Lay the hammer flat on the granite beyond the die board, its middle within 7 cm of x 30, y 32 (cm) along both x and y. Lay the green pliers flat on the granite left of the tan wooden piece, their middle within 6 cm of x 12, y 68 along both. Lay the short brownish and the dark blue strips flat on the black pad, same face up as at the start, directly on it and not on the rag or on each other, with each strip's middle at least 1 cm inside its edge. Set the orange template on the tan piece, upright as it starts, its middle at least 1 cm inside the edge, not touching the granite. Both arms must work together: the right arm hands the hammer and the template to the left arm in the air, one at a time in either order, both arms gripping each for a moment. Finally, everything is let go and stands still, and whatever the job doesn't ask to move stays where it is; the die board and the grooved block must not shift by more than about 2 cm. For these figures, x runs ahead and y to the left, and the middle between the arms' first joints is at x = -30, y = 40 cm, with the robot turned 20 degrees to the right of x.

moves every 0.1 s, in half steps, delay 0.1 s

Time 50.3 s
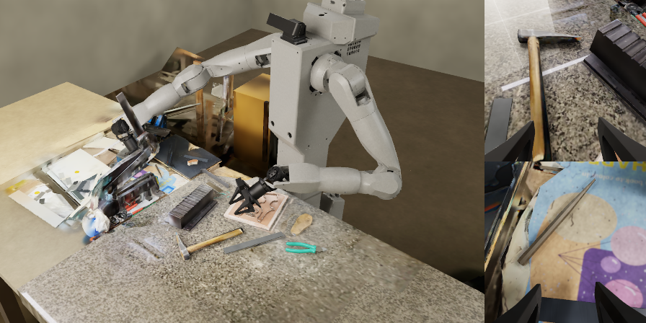C534 R384824705552582477460500408044e447736760 L489797599419557485474489596055e641777611

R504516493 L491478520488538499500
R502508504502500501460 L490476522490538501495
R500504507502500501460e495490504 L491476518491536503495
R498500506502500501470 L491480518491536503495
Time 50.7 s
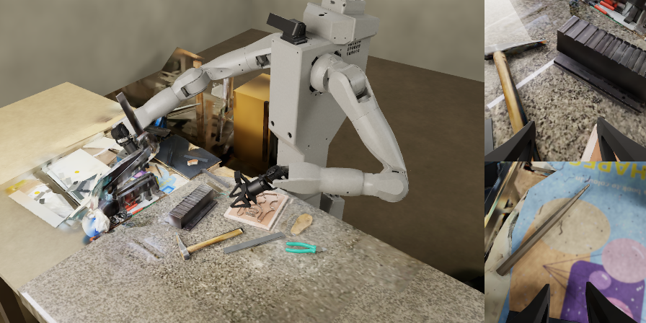C534 R385827704553582479461501408009e447737756 L487793606417556504501493600050e640768595

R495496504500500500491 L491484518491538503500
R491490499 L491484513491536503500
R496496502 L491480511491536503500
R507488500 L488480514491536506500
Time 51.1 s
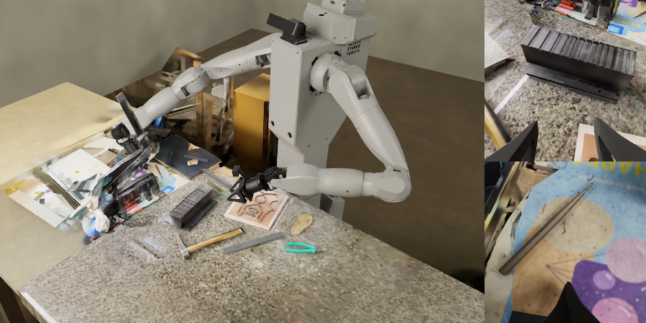C534 R385826705552582478461500408000e447736758 L486790612420555525528498596049e637761584

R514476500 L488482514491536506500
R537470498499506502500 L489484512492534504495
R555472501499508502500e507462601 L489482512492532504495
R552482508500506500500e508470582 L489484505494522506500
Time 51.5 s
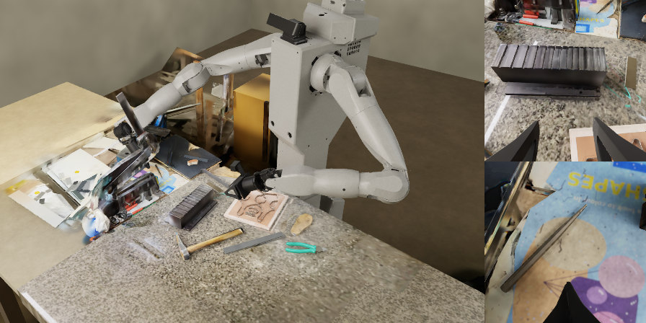C534 R393821702551582476459499409000e447732768 L485787617428554543553504585044e632756577

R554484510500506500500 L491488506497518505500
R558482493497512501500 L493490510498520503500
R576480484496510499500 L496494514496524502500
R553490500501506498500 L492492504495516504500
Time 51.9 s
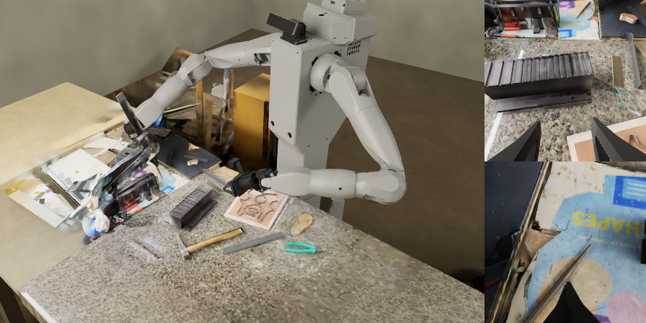C534 R404817699549582471454497411000e450727781 L484786620434553553565506576044e628754574

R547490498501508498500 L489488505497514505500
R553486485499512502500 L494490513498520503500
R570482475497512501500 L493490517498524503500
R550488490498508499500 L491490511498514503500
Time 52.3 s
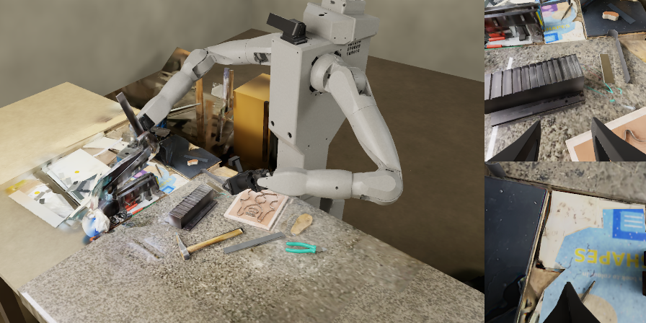C534 R414814695547582467448496415000e452725788 L484784621440553560574508567044e624754572

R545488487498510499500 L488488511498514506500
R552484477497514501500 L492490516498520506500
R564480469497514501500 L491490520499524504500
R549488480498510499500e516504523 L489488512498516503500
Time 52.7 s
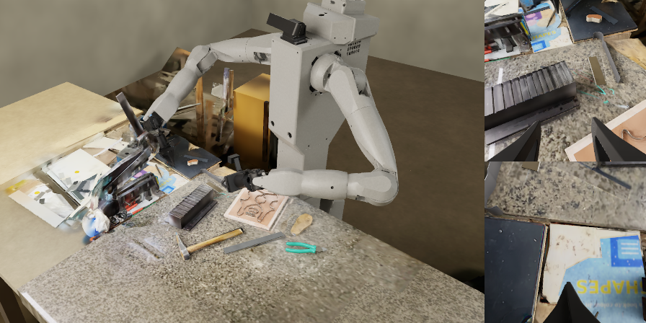C534 R423810690542582462441493420000e454723794 L483783624447552567582510557044e620754571

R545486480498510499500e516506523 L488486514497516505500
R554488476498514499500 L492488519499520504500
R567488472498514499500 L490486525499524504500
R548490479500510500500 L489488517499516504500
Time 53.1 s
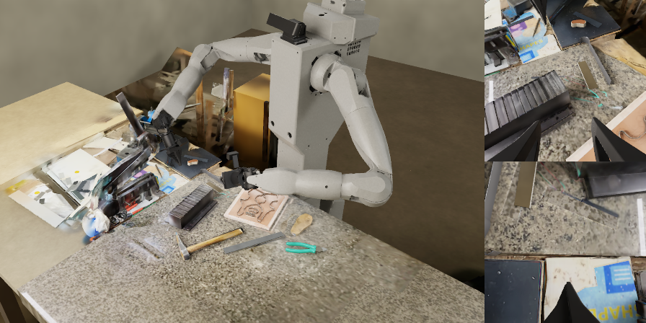C534 R433806684538582456434491425000e457723798 L482781628455551573588513545044e614754570

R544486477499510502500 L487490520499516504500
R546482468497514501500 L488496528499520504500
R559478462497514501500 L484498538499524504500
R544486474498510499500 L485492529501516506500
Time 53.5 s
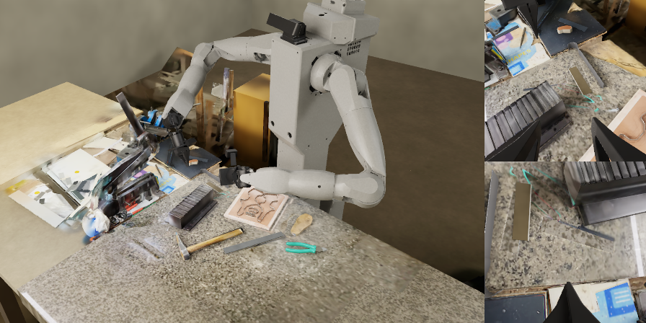C534 R441803677532582452428488432000e458722800 L481780633464551578593515533044e608756570

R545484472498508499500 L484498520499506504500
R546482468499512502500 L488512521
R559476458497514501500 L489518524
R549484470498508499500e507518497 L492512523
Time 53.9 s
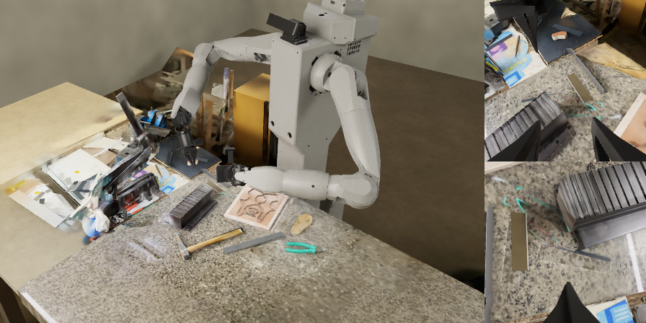C534 R450797669526581447422486439000e458724800 L478781637465550579594517530044e604758572

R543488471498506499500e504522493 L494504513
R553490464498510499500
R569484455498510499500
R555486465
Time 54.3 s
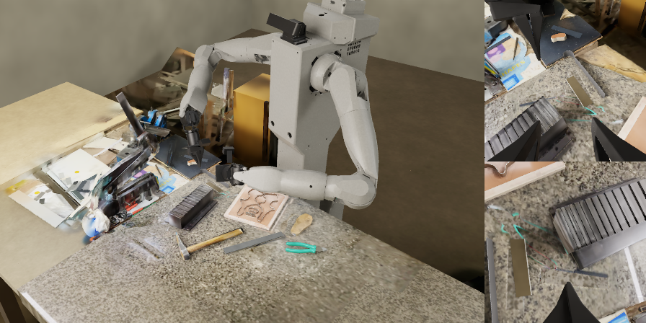C534 R459794663522581445419484444000e459726798 L478781638466550580594517530044e603759573

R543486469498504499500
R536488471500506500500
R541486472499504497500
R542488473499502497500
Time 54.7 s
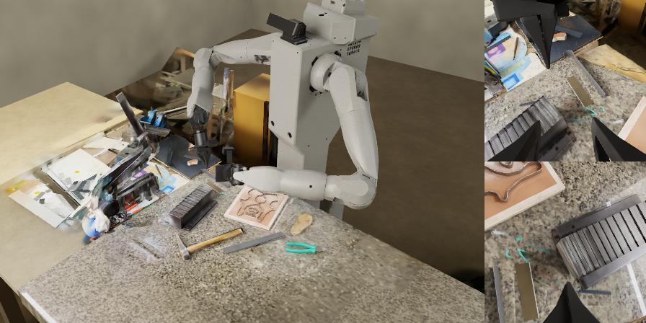C534 R465791657519581444417483448000e458729795 L478782638466550579594517530044e603759573

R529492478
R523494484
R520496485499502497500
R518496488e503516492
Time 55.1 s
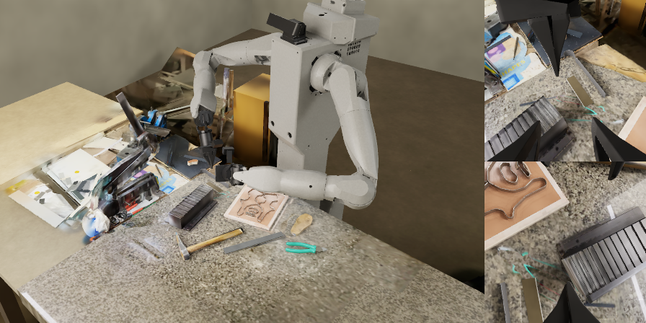C534 R468790655518581444416483449000e457731793 L478782638466550579594517530044e603759573

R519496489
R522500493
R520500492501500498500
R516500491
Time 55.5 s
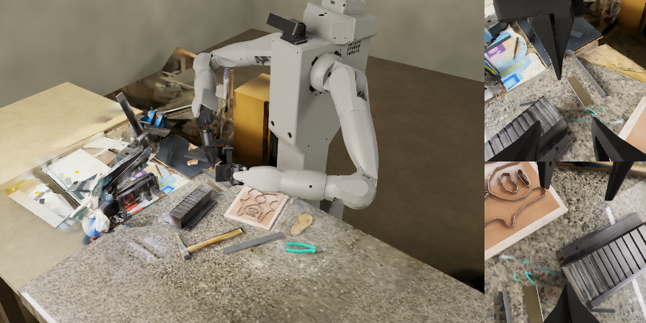C534 R470788653518580443415483449000e457732792 L478782638466550579594517530044e603759573

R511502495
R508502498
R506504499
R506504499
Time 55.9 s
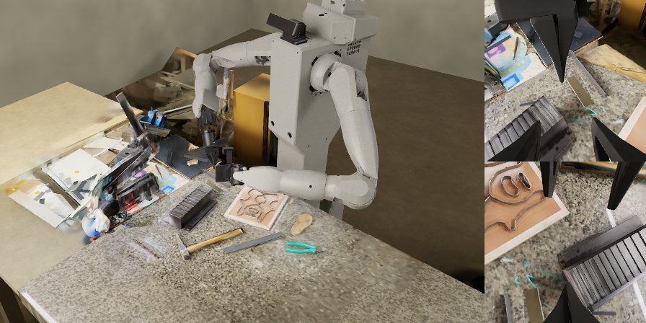C534 R471788652518580443415483449000e457733792 L478782638466550579594517530044e603759573

R506504499
R504504501
R503502499
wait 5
R489508524500492500514
R475514544503486499508
R458520563504478501512
R443518568505474503505
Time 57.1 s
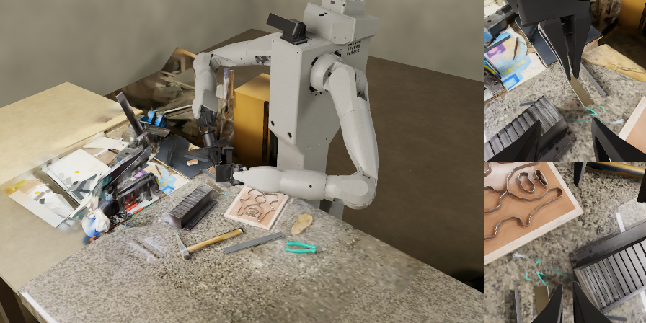C534 R471792659527581447421487440009e458730794 L478782638466550579594517530044e603759573

R455506545502482504500
R460506541503480502508
R468510548504468501508
R460512553505466503510
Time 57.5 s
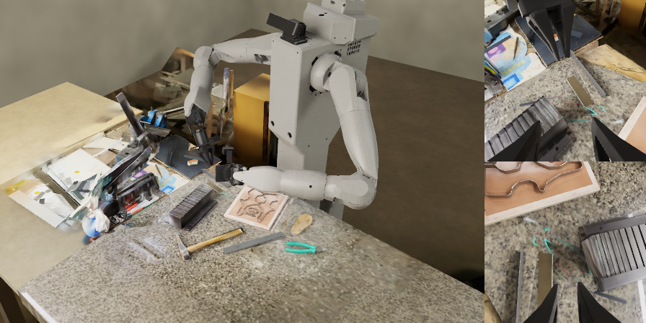C534 R466794669537582456435489425019e458725798 L478782638466550579594517530044e603759573

R452510550504468505506
R458510549505466503509
R460512548505466503506
R464510546505466503508
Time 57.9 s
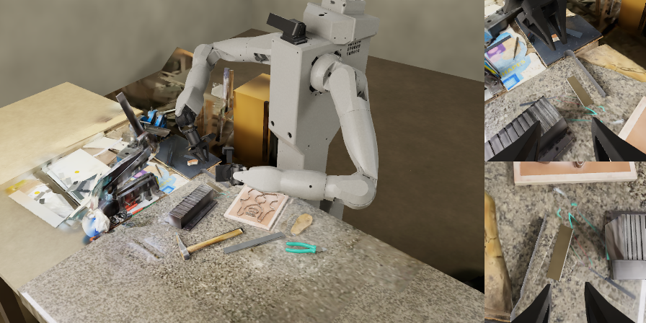C534 R458798680545584471459491409031e457723798 L478782638466550579594517530044e603759573

R464508543505464503506e499506494
R465508541505464503509e498508492
R470512538503466502506
R478518543503464502508
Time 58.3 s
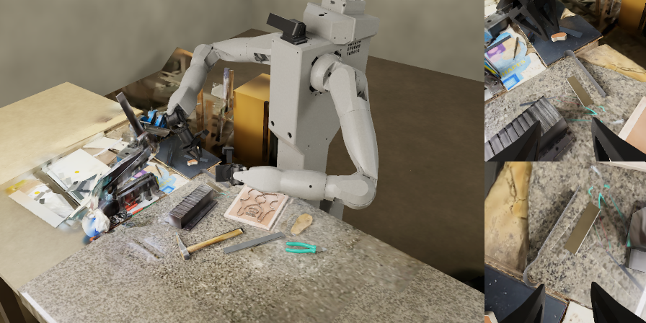C534 R452799689549586484480493402040e456724797 L478782638466550579594517530044e603759573

R471514543502464504506
R467510543504464505500
R464508543504464505500
R462512542503464507500
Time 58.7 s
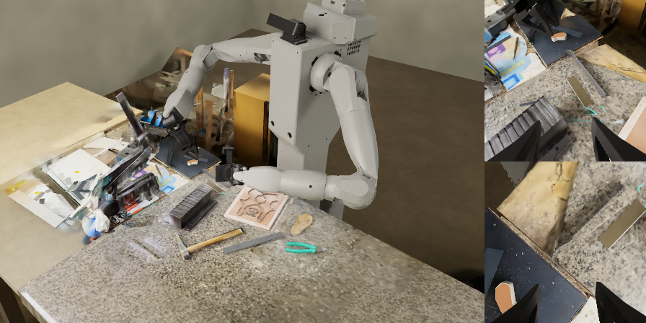C534 R446803699549587502510496401045e456724796 L478782638466550579594517530044e603759573

R463516545503466507500
R456522548504464505500
R454524544502466504500
R466516525499480504500
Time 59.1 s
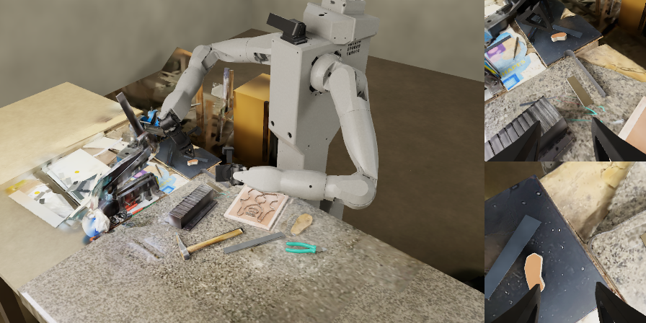C534 R439807708545588514531499405045e455724795 L478782638466550579594517530044e603759573

R471514514501486503500
R470520516501486503500e489488488
R470522516501486503500e487486487
R470510509498488503500
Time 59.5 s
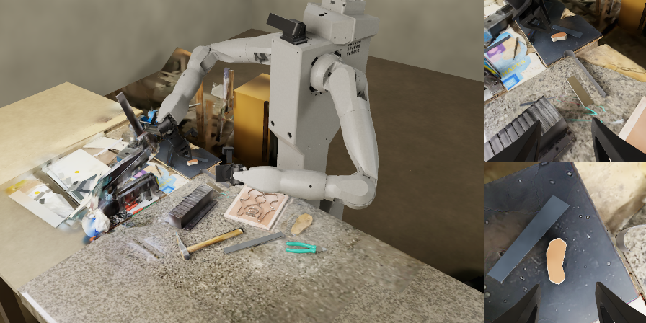C534 R436813713543588519541500409045e454723793 L478782638466550579594517530044e603759573

R470500502498492503500
R487506501
R493506500
R489500495
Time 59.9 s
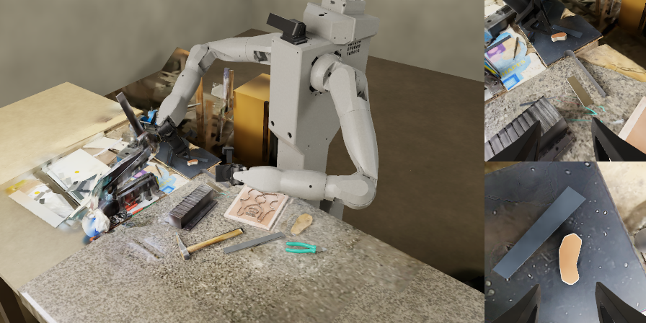C534 R435816714542588521543501410045e452720792 L478782638465550579594517530044e603759573

R487498494498496503500
R490500493498496503500
R493500496e495494497
R495498497
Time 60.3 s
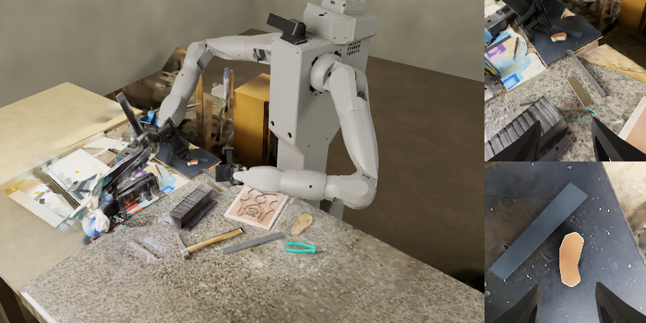C534 R434817714541589520544500410045e450716790 L478782638465550579594517530044e603759573

R496498499
R496498499
R495496497
R495496497
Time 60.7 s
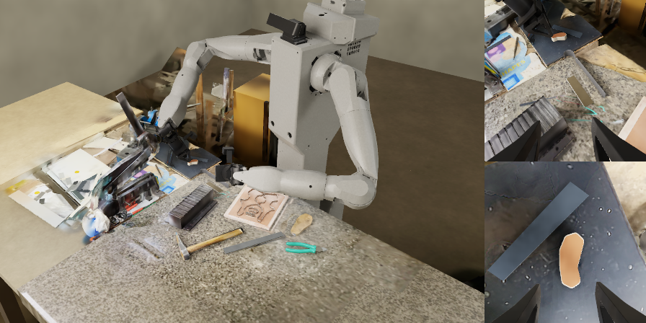C534 R434817714541589521544501410045e449716790 L478782638465550579594517530044e603759573

R494496498
R496498499
hold
Re505508503
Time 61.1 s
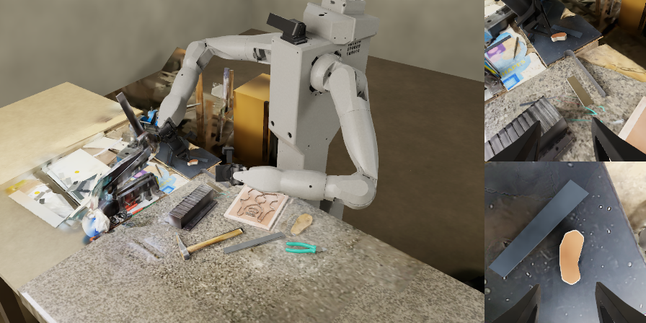C534 R433817714540589520544500410045e449716790 L478782638465550579594517530044e603759573

Re505508503
Re505508503
R507514500500498500500
R512528501500496500500
R518534502
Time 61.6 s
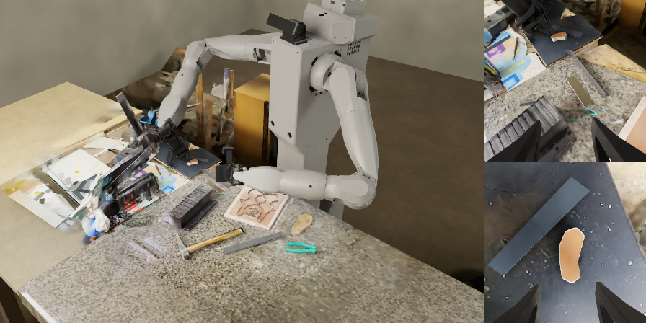C534 R433819713539590520545500411045e449716789 L478782638465550579594517530044e603759573

R518532505501496498500
R511522505
R508516506
R505508503500500500460e508516506
